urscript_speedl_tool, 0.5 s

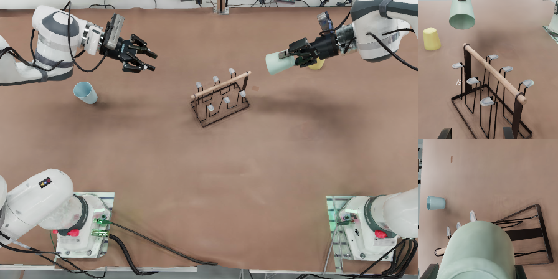R 247 798 561, -84 54 2, 54 84 9, 64. L -219 774 546, 86 51 -9, -9 -4 -100, 45. Camera 1040, -3 95 32, 100 3 0

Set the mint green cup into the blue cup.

speedl(in_tool([-0.031, -0.112, 0.061, 0.48, 0.03, 0.01]), a=5) # right
rq_move(182) # right
speedl(in_tool([0.102, 0.002, 0.107, 0.01, 0.40, 0.03]), a=5) # left
rq_move(119) # left
